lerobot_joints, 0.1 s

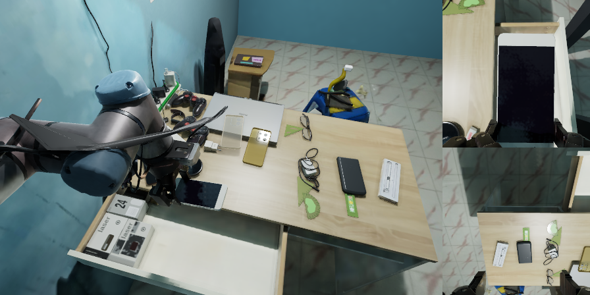R joints -73 -53 -113 -77 81 16, 370 -382 425, 50 -1 -87, 2 100 0, 88. L joints -83 -80 -115 -77 78 -80, 414 173 223, -1 -20 -98, -100 4 0, 68. Camera 151 7 762, 61 15 -78, 24 -97 1
{"right_j1.pos": -73.2, "right_j2.pos": -52.6, "right_j3.pos": -112.6, "right_j4.pos": -76.7, "right_j5.pos": 81.2, "right_j6.pos": 16.4, "right_grip.pos": 100, "left_j1.pos": -83.1, "left_j2.pos": -80.0, "left_j3.pos": -115.4, "left_j4.pos": -76.8, "left_j5.pos": 78.3, "left_j6.pos": -80.1, "left_grip.pos": 78}

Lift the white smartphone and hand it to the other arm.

{"right_j1.pos": -73.2, "right_j2.pos": -52.6, "right_j3.pos": -112.6, "right_j4.pos": -76.7, "right_j5.pos": 81.2, "right_j6.pos": 16.4, "right_grip.pos": 100, "left_j1.pos": -82.8, "left_j2.pos": -79.4, "left_j3.pos": -115.7, "left_j4.pos": -76.9, "left_j5.pos": 78.0, "left_j6.pos": -80.6, "left_grip.pos": 59}
